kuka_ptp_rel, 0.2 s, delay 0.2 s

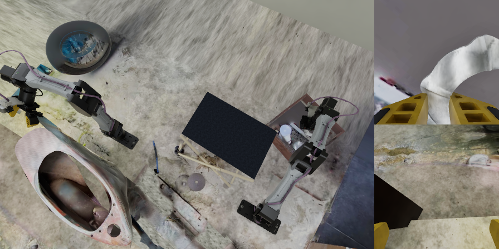R joints -79 92 96 -80 -55 -70, 191 -679 302, 83 2 -56, -1 -100 -5, 94. L joints 177 149 138 -71 -2 -25, -532 425 34, -14 -3 -99, -37 93 3, 18. Camera 175 113 1259, -31 -18 -93, -50 86 0

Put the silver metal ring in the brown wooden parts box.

L: PTP_REL {A1 -0.02, A2 0.63, A3 1.25, A4 -0.91, A5 -0.13, A6 -0.02}
L: GRIP(39.6)
